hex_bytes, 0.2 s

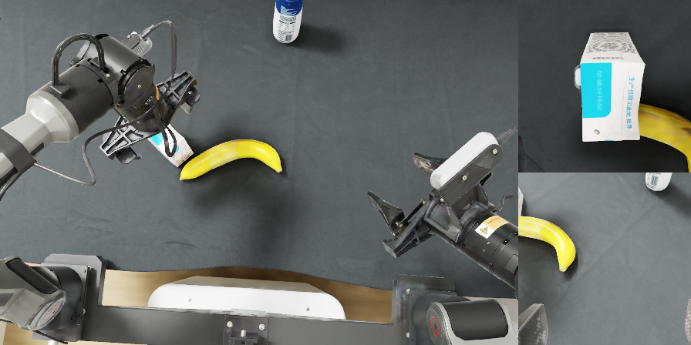R 186 615 102, -48 66 58, 77 1 64, 73. L -156 702 200, 1 100 -2, 72 1 70, 99. Camera 851, 0 98 18, 100 0 0

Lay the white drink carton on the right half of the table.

80080080080080080045E82381790982B815885100
